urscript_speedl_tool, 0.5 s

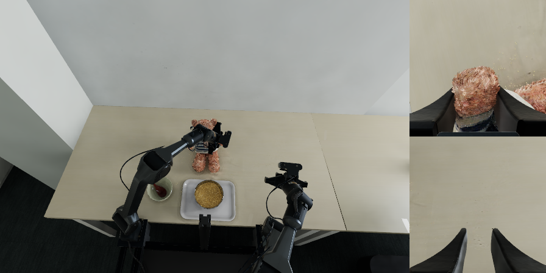R 333 855 373, 7 72 69, 99 1 -11, 25. L 84 944 607, 40 84 36, -29 49 -82, 36. Camera 1050, 0 83 56, 100 -1 0

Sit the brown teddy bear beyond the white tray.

speedl(in_tool([0.000, 0.001, 0.000, 0.00, 0.00, 0.00]), a=5) # right
rq_move(188) # right
speedl(in_tool([0.001, -0.002, -0.002, 0.02, 0.00, 0.00]), a=5) # left
rq_move(72) # left
